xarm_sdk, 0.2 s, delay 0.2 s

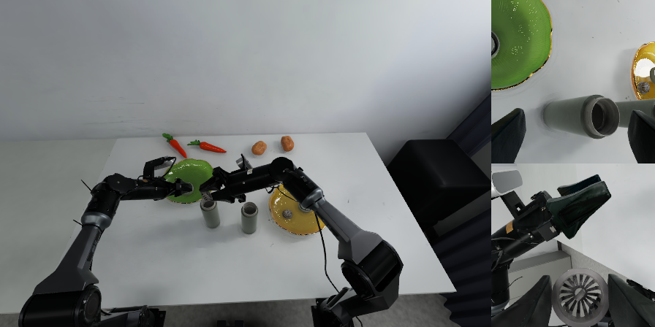R 268 68 328, 7 88 -46, -7 -46 -89, 41. L 343 180 231, 43 -55 -72, -21 -83 51, 76. Camera -69 -17 854, 64 -3 -77, -5 -100 0
right.set_servo_cartesian([268.4, 67.5, 328.2, -117.6, 2.0, -5.5])
right.set_gripper_position(352)
left.set_servo_cartesian([343.1, 179.6, 230.7, 144.6, -28.0, 4.5])
left.set_gripper_position(651)

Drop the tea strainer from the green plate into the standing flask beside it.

right.set_servo_cartesian([276.0, 65.5, 302.3, -126.6, -8.4, 0.2])
right.set_gripper_position(316)
left.set_servo_cartesian([392.6, 196.9, 172.5, 159.1, -23.3, -1.1])
left.set_gripper_position(660)
